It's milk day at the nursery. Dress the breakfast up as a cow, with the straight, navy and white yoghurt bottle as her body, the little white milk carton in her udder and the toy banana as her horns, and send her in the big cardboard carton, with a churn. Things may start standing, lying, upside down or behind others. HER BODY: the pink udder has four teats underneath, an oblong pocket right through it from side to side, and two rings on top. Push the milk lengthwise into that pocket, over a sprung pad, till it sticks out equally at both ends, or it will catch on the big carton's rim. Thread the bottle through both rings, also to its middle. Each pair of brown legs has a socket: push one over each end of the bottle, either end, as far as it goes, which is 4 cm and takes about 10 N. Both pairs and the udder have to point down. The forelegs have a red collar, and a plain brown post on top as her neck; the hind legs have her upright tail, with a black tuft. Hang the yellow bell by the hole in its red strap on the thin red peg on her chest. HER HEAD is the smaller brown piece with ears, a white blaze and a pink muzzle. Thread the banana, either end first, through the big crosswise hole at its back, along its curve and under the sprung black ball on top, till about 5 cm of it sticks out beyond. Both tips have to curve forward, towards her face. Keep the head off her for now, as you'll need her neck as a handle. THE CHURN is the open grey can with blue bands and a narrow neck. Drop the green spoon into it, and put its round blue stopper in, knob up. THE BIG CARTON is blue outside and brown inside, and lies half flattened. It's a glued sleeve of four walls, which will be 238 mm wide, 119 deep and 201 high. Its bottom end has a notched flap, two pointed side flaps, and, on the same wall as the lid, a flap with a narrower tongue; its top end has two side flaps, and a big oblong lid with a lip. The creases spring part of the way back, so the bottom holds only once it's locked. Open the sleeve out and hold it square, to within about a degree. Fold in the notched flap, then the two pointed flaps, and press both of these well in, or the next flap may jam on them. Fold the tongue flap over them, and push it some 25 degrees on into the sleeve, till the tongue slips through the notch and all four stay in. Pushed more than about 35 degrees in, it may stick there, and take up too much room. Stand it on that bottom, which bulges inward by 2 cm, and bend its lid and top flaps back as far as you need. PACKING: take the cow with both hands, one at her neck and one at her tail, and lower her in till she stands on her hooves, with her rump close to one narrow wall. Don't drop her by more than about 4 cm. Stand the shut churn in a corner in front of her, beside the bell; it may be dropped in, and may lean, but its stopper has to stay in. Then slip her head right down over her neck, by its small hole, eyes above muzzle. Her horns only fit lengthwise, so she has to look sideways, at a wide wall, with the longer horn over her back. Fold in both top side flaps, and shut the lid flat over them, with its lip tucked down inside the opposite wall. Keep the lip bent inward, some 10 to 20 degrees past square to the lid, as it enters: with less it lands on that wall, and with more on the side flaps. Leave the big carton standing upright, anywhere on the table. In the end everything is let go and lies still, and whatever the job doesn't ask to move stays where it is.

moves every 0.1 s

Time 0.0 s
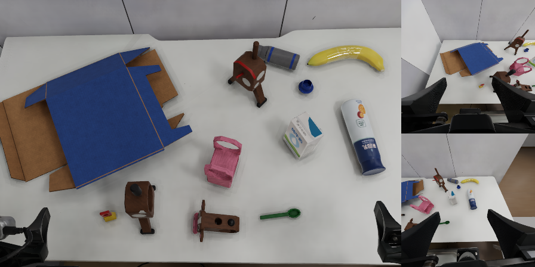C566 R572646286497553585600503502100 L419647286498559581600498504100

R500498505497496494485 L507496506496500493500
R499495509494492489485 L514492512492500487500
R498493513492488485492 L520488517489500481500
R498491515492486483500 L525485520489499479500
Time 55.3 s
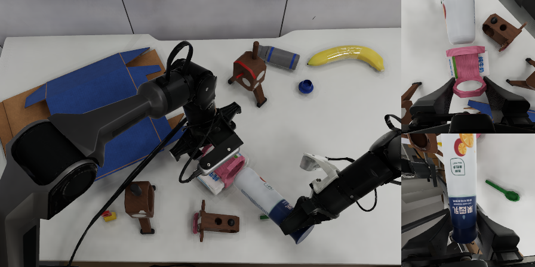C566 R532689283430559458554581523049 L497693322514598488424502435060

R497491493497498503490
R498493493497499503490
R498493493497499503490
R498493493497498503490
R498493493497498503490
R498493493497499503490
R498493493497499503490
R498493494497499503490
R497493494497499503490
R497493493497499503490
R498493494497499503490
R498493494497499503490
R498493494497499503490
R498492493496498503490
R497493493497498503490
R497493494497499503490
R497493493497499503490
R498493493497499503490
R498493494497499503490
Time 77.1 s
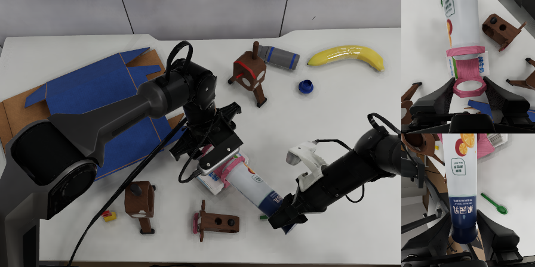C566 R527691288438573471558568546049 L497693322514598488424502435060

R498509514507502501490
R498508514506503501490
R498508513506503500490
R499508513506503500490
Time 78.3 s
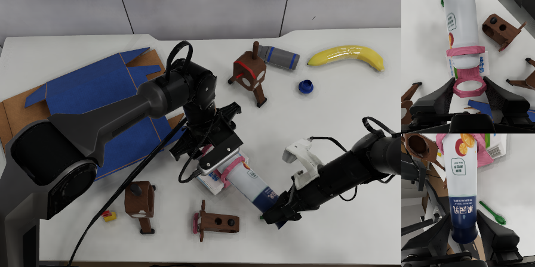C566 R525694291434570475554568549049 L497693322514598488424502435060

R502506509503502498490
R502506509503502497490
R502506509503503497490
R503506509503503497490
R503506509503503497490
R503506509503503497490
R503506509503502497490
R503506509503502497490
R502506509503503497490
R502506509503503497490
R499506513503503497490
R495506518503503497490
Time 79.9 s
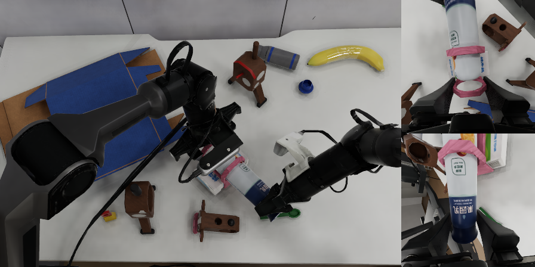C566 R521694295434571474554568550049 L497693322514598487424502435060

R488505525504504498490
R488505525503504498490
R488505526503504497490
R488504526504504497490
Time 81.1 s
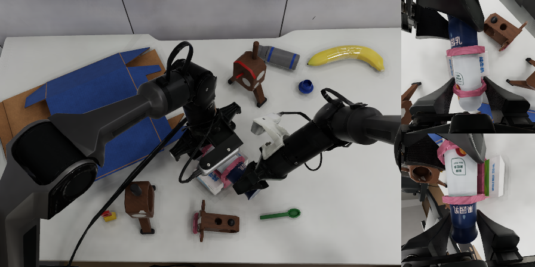C566 R511694306434571475554568549049 L497693322514598488424502435060

R495504519504503498490
R495505519504503498490
R496504517504503498490
R498504515504503497490
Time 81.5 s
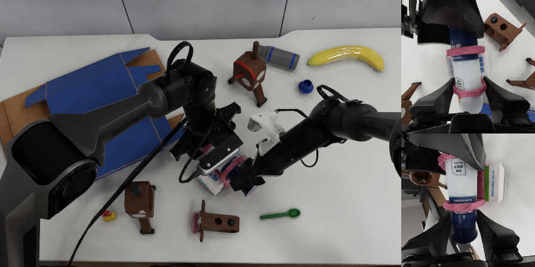C566 R509694307434570475554568550049 L497693322514598488424502435060

R500504514504504497490
R500505513504503498490
R500505513504503498490
R500505513504503498490
R500505513504503498490
R501505513504503498490
R500505513504503498490
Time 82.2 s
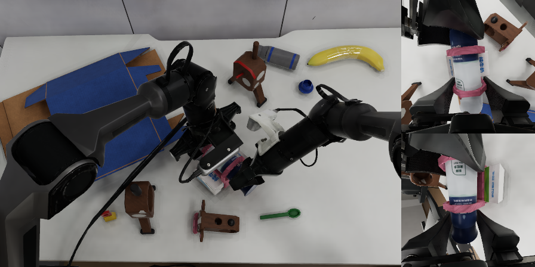C566 R509694308434571475554568550049 L497693322514598488424502435060

R501504512504503498490
R501504512504503498490
R501504512504503498490
R501504512504503498490
R501504512504503498490
R501504511503503498490
R501504509502503498490
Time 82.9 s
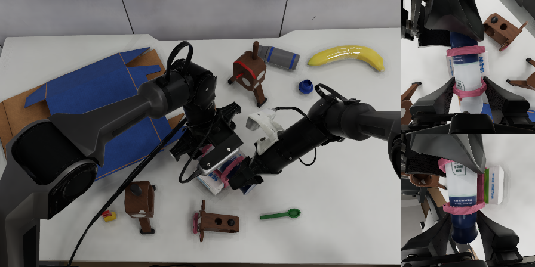C566 R509694308434571475554568550049 L497693322514598488424502435060

R501503508502503498490
R501503507502503498490
R501503507502503498490
R502503507501503498490
R502503506501503498490
R502503506501503498490
R502503506501503498490
R502503506501503498490
R502503506501503498490
R502503506501503498490
R502503506502502499490
R502505508503502498490 L500500500500501500516
R502507510504503498490 L500501500500501500516
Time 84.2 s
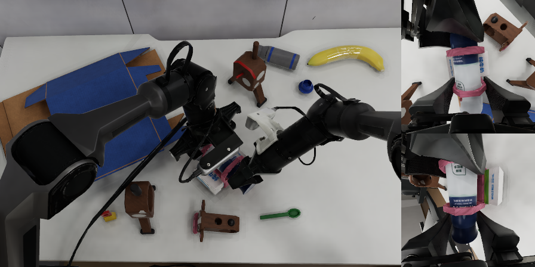C566 R508694309434571476554567551049 L497692322514598488424503435068

R502507510504503498514 L499489501500501500513
R503506507503502498514 L496482505
R511498508503501498512 L492478507
R518487507 L490477509501498502500
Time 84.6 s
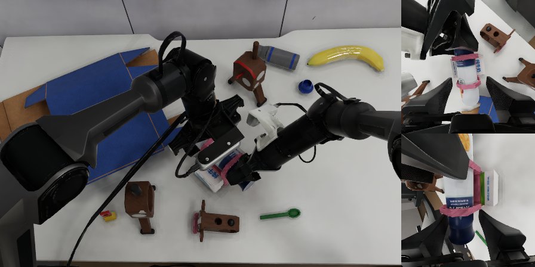C566 R510695312435573481557564551062 L498683321516598487422504437074

R524479508 L490489508501498502500
R526474506 L491501508501497502500
R520466494503500497500 L492509508501497503500
R516460482506501494500 L493512508500497503500
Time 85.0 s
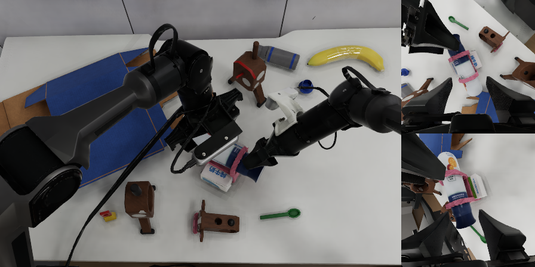C566 R518686318437577489562559552062 L498678321517598488422505437074

R511468476505501494500 L493512508500497503500
R510472472505501492510 L493512508500497503500
R511471471507502490510 L494512508501497503500
R510474473507502491506 L494512508501497503500
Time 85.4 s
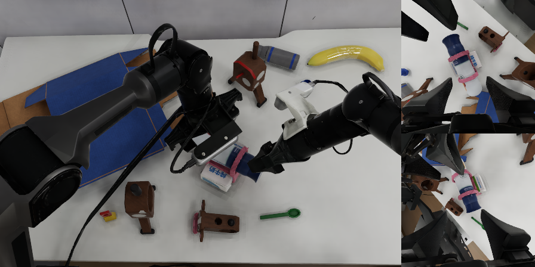C566 R521674313443582500569548554071 L497678321516598488422505437074

R509473475509503488500 L489504510503497501500
R509473476510504486500 L484497512506496499500
R500485486510502482500 L480492514509495498500
R492498497508500480500 L479491516510495497500
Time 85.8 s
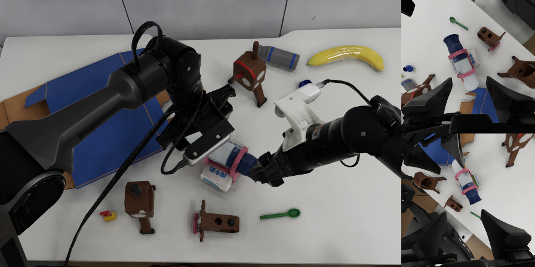C566 R521666308456589513578530556072 L494673322520598492424510436074

R486510506506497482500 L479492517511495497500
R486518510503496484500 L479492517511495497500
R487522510501495486500 L478492517511495497500
R487522510501495488500 L478492517511495497500
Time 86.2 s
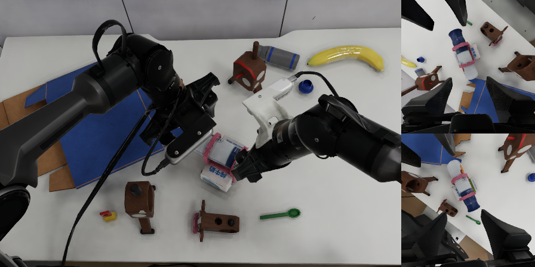C566 R516669312469594516580517558072 L490667324526597502427520435074

R487521510501495488500 L478492517510495497500
R487521509501495488500 L479492517510495497500
R488521509500495488500 L478492517510494497500
R489521509500495488500 L479492517509493496500
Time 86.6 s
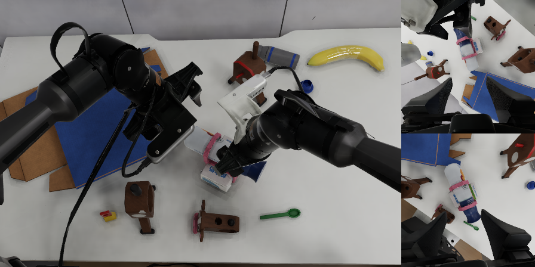C566 R509675318478596517579507561072 L484659326532594513431533436074

R490521509500494488500 L478492517508490496500
R490521508500494487500 L477492517506488495500
R492521507499494486500 L478496515502483495508
R492521507499495486500 L480501513498479494508
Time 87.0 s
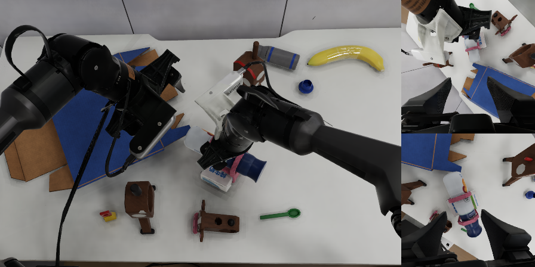C566 R503681323486597518576499565072 L478653329536591522440540430080

R499515502499496489500 L482506512494476494500
R504510498498497492500 L482508511492475494500
R508505494498498494500 L483509510491474495500
R509504494498498494500 L483510509491474495500
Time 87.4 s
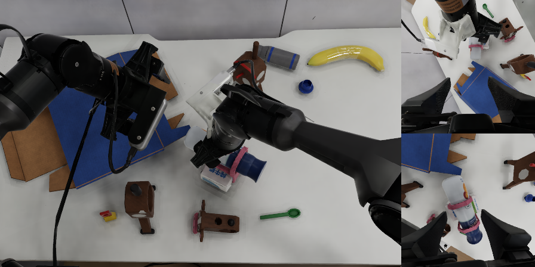C566 R501683324489598518575496566072 L474652331537590524462538416082

R509504494498498494500 L483511508490474495500
R509504494498498494500 L482511507490474495500
R509504494498498495500 L482511506490474495500
R509505493498498495500 L482511505489474495500
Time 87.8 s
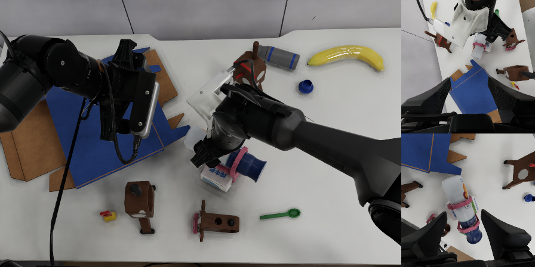C566 R502683325490598518575496566072 L471651332536590525484533407082

R509505493498498495500 L482511505489474495500
R509505493498498495500 L482511505489474495500
R509505493498498495500 L482511505489474495500
R509505493498498495500 L482511505489475495500
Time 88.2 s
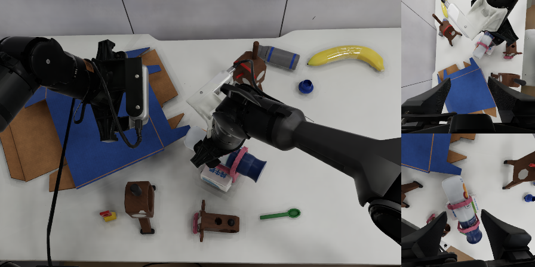C566 R502683325490598518575496566072 L467650332536590525510523403082

R509505493498498494500 L482511504489475495500
R509505493498498495500 L482511504489475495500
R508504494498498495500 L483511503489474494500
R507504495498499496500 L483511504489474494500
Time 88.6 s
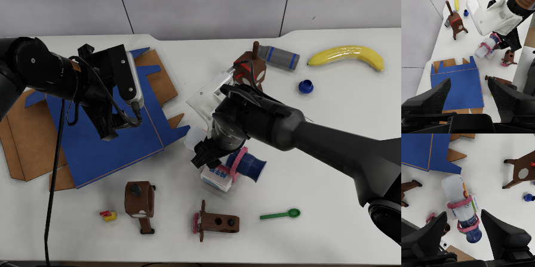C566 R502683324491598518575495566072 L462649333536590525537511408082

R507504495498499496500 L483511504489474494500
R507504495499499496500 L483510504489474495500
R506504495499499496500 L483510503489475495500
R506504495499499496500 L483510503490475495500
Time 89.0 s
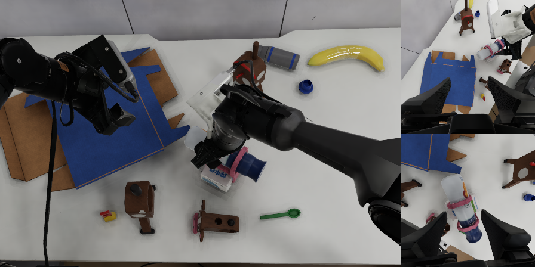C566 R502683324491598518575495566072 L459649333536590525557500418082

R506504495498498496500 L486511503492482496500
R507504495498498496500 L487512504493483497500
R507504495498498496500 L487511504492482496500
R506504495498499496500 L487511504492482497500
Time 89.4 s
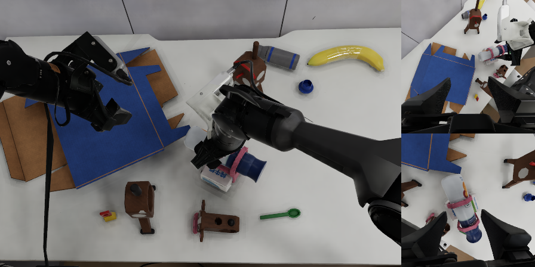C566 R502683324491598518575495566072 L456648333537589525571491430082

R507504495498499496500 L487511503492481496500
R507504495498499496500 L486511503492481496500
R506503496499499497500 L487511503492482497500
R506503496499499497500 L490511504494488498500
